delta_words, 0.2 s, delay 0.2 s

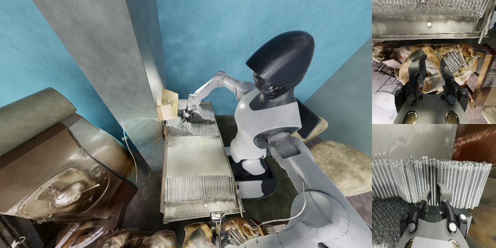R -35 836 724, -41 87 -28, -88 -46 -10, 12. L 165 820 -49, -4 93 38, 100 0 9, 29. Camera 1009, 0 77 64, 100 1 0

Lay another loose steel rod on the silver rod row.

R left 1 down 2 away 6 tipaway 0 close 1 L right 0 tipaway 0 open 1
